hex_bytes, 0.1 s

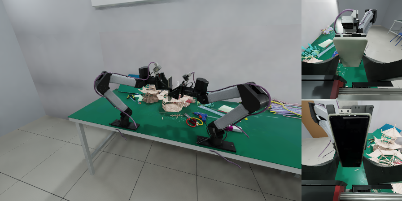R 142 310 845, -91 -11 40, 40 2 91, 79. L 128 267 852, 92 -8 -39, -40 -2 -92, 79. Camera 563, 0 40 92, 100 0 0

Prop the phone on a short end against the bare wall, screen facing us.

8008008008008008009298038047F7800800800000
